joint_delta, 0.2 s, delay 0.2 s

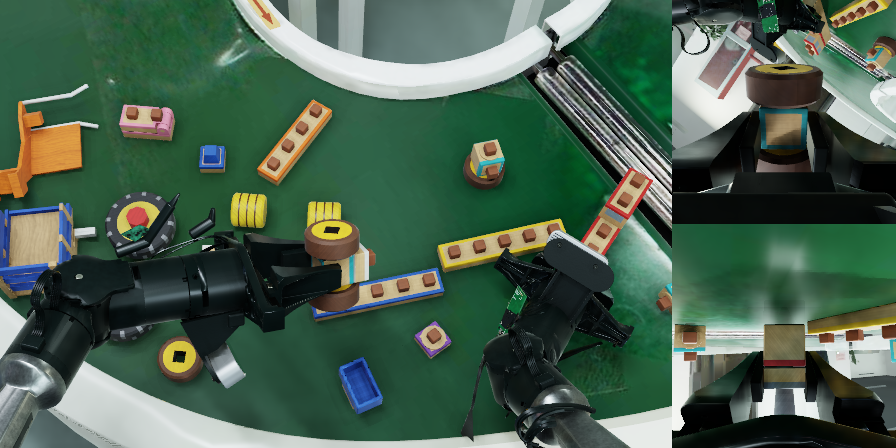R joints 33 118 -66 91 -45 -51, 476 -183 44, 80 -34 -49, 40 91 3, 31. L joints -3 83 -53 -87 57 -108, 336 95 231, 44 -86 -26, 65 51 -57, 31. Camera 10 22 1019, 42 9 -90, 20 -98 0

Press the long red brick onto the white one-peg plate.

R503486504495486494469 L500500500500500500469
